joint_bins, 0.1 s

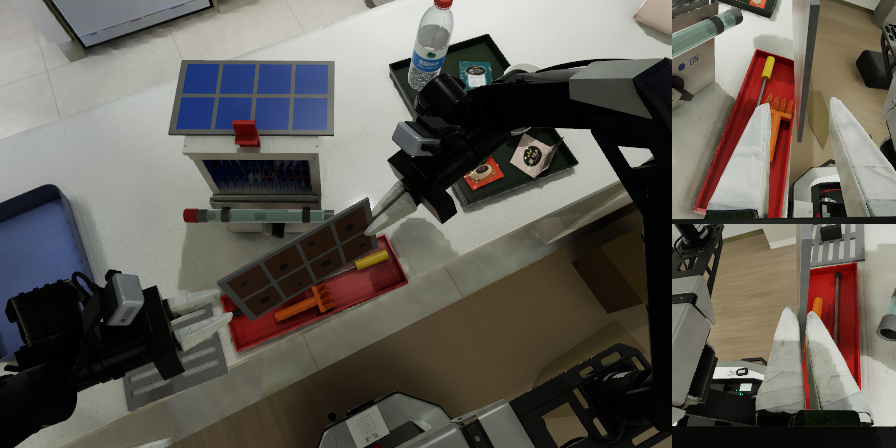R joints 11 131 -88 40 72 -69, 349 -87 190, -16 94 -29, 96 8 -27, 4. L joints -5 119 -53 -5 -76 45, 332 143 182, 2 -98 -20, -95 -9 31, 33. Camera 174 48 717, 34 -16 -93, -42 -91 0

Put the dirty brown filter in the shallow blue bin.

128 128 128 128 128 128 0 124 130 130 115 130 118 88
